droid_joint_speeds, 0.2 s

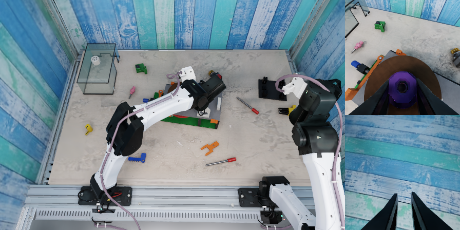R joints 2 45 60 -26 50 -90, 242 -421 391, 67 -73 -13, 20 1 98, 18. L joints -53 121 108 -56 -50 -64, 387 7 172, 74 28 -61, 36 -93 0, 32. Camera -177 29 949, 49 2 -87, 2 -100 -2

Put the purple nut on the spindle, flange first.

[0.00, 0.00, 0.00, 0.00, 0.00, 0.00, 0.80, 0.00, 0.03, -0.08, 0.10, 0.05, -0.02, 1.00]
